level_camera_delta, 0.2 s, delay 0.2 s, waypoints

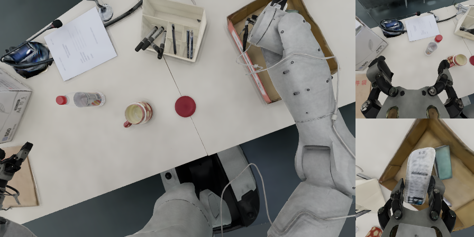R 143 684 232, 9 91 41, 92 9 -39, 65. L -637 452 -153, -12 59 80, 99 2 14, 120. Camera 771, -21 97 -12, 98 21 0

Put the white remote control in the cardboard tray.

R499528495499500501459
